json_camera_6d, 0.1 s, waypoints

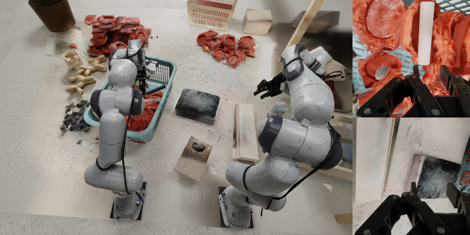R 459 -123 1034, -49 44 75, -87 -31 -39, 50. L -222 -176 1284, 7 81 59, 7 58 -81, 38. Camera 1167, -1 -53 -85
{"right": {"position": [0.459, -0.123, 1.034], "rotation": [-0.061, 0.842, -0.536, -0.869, -0.309, -0.386], "gripper": 0.050}, "left": {"position": [-0.222, -0.176, 1.284], "rotation": [0.995, -0.098, 0.016, 0.070, 0.581, -0.811], "gripper": 0.038}}

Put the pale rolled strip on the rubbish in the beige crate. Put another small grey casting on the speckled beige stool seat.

{"right": {"position": [0.395, -0.136, 1.042], "rotation": [-0.167, 0.828, -0.535, -0.871, -0.378, -0.313], "gripper": 0.050}, "left": {"position": [-0.247, -0.183, 1.263], "rotation": [0.955, -0.250, 0.157, 0.280, 0.597, -0.752], "gripper": 0.064}}
